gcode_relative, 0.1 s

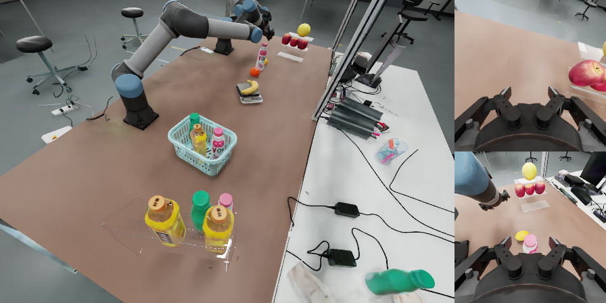R 386 371 249, 27 65 -71, 92 -39 0, 85. L 319 694 132, 4 65 -76, 97 16 18, 85. Camera 755 -1085 759, -23 59 -78, 90 43 7

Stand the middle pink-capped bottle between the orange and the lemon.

M2
